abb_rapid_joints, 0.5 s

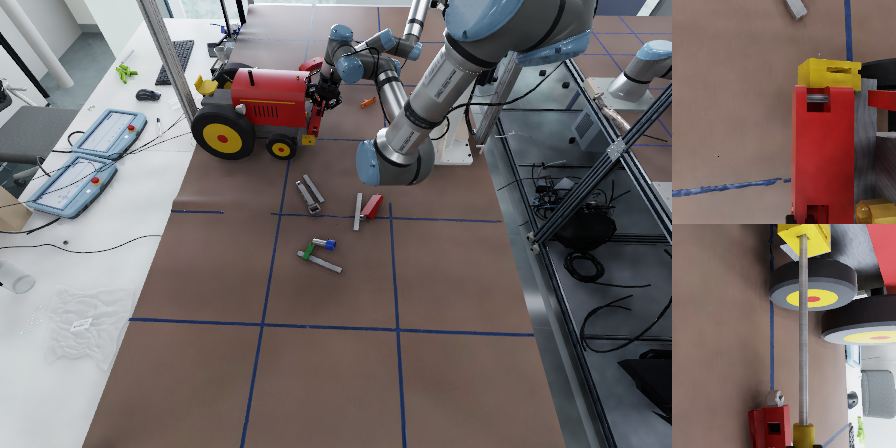R joints 15 -87 101 -36 43 -25, 473 -298 110, 87 13 -48, 48 0 87, 15. L joints -27 -143 -90 -84 -94 -158, 474 2 144, 25 2 -97, 97 -6 25, 8. Camera 375 1114 1009, 2 -56 -83, -100 -3 0
T_ROB_R: MoveAbsJ [15.1,-86.9,100.7,-35.6,43.3,-24.6], vmax, fine, tool0;
T_ROB_R: g_MoveTo 14.8;
T_ROB_L: MoveAbsJ [-27.4,-143.0,-89.6,-84.1,-94.5,-158.3], vmax, fine, tool0;
T_ROB_L: g_MoveTo 8.3;

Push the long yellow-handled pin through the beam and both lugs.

T_ROB_R: MoveAbsJ [15.1,-86.8,100.6,-35.3,43.4,-24.5], vmax, fine, tool0;
T_ROB_R: g_MoveTo 29.0;
T_ROB_L: g_MoveTo 0.3;
